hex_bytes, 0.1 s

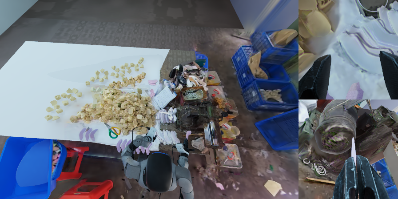R 285 920 140, 31 17 94, 70 -71 -10, 1. L 35 1016 196, 33 81 48, 88 -7 -48, 49. Camera 1109, 0 89 46, 100 0 0

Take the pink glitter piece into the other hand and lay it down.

7E87C17FE84A8078F1FFF7CA8057FA7FA7F681E66B
